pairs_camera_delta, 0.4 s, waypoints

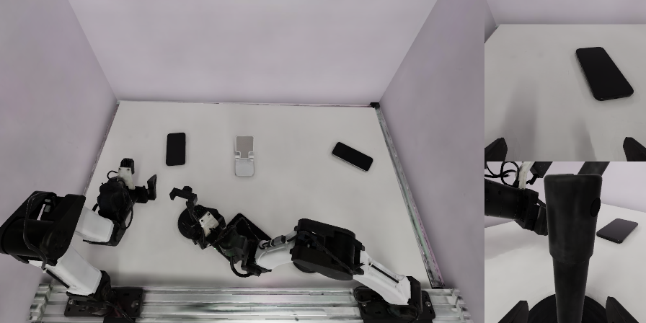R -151 168 873, -74 -49 45, 67 -62 41, 63. L -341 52 945, 8 -57 82, 100 7 -6, 94. Camera 888, 1 -55 -84

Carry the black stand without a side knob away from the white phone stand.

R: position x=+0 y=+0 z=+0 rotation rx=+0.0 ry=+0.2 rz=-0.1 grip=-58 | L: position x=+0 y=+0 z=+0
